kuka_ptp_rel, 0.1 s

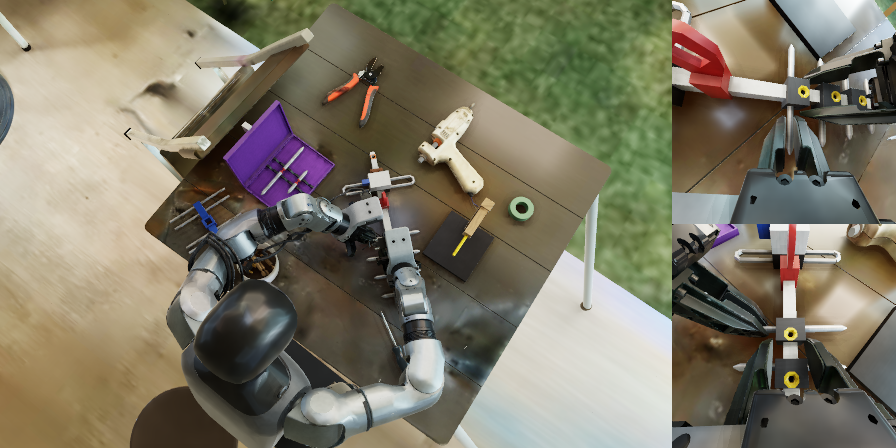R joints -78 -47 71 14 73 28 9, 374 -39 17, 47 55 -69, 74 -67 -2, 33. L joints -69 30 -35 22 -62 62 -6, 364 0 16, 35 -60 -72, -64 -72 28, 7. Camera 51 -151 1237, 23 19 -96, 61 -79 -1

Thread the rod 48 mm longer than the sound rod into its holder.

R: GRIP(32.2)
L: PTP_REL {A1 -0.01, A2 0.03, A3 -0.01, A4 -0.02, A5 -0.05, A6 0.03, A7 0.02}
L: GRIP(0.0)
